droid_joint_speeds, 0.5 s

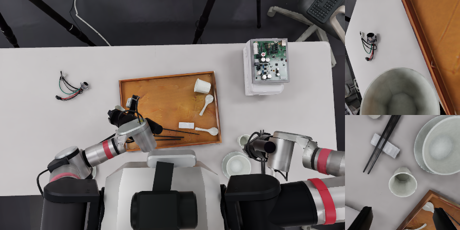R joints -31 -103 81 -134 -32 37 132, 104 -365 155, 0 0 -100, -54 84 0, 79. L joints -27 27 -59 -104 -18 109 53, 238 224 107, 34 58 -74, -30 -68 -67, 58. Camera 187 -27 1106, 5 0 -100, -2 -100 0

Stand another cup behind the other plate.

[0.00, 0.00, 0.00, 0.00, 0.00, 0.00, 0.00, 0.09, 1.01, 0.02, 0.41, 0.02, -1.04, -0.57, -1.97, 0.51]
